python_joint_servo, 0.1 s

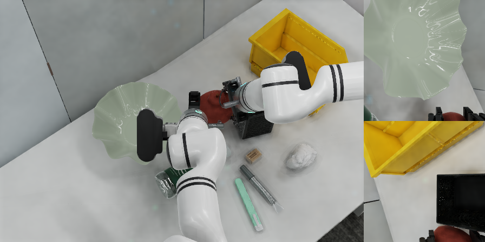R joints 75 121 -121 -42 -156 -73 350, 483 -65 98, 46 -17 -87, -82 29 -49, 55. L joints -52 -113 114 46 128 33 -259, 527 4 90, 52 -44 -73, 57 -45 69, 33. Camera 93 366 1011, 40 -30 -87, -61 -79 0
right.servo_j([1.314, 2.116, -2.113, -0.732, -2.729, -1.280, 6.111])
right.gripper.move(0.055)
left.servo_j([-0.912, -1.979, 1.987, 0.811, 2.239, 0.584, -4.514])
left.gripper.move(0.033)

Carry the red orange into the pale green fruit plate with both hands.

right.servo_j([1.322, 2.056, -2.088, -0.860, -2.705, -1.380, 6.108])
left.servo_j([-0.905, -1.923, 1.981, 0.964, 2.294, 0.696, -4.620])
